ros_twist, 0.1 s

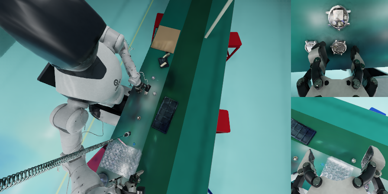R 457 -447 361, 75 29 -60, 38 -92 3, 120. L 175 179 15, 18 -2 -98, -9 -100 0, 58. Camera 361 -156 1010, -10 27 -96, 94 34 -1

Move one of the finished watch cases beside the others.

right_twist: {linear: {x: 0.000, y: 0.000, z: 0.000}, angular: {x: 0.00, y: 0.00, z: 0.00}}
right_gripper: {position: 0.120}
left_twist: {linear: {x: 0.014, y: -0.022, z: 0.023}, angular: {x: -0.02, y: -0.03, z: -0.04}}
left_gripper: {position: 0.060}
